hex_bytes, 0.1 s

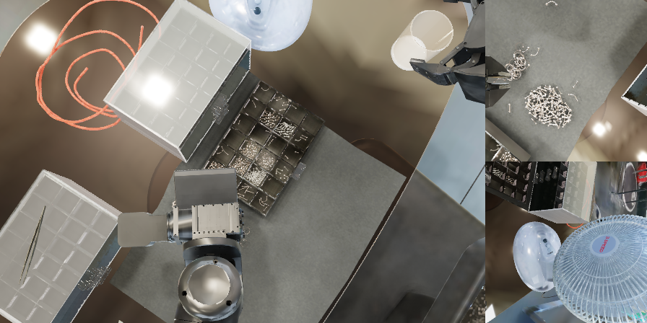R 252 742 314, -74 56 37, 42 -4 91, 105. L -45 925 34, -1 100 0, -5 0 100, 5. Camera 976, 0 99 16, 100 0 0

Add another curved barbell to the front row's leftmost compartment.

8008008008008008000007738517FD7FF7FC82DFFF
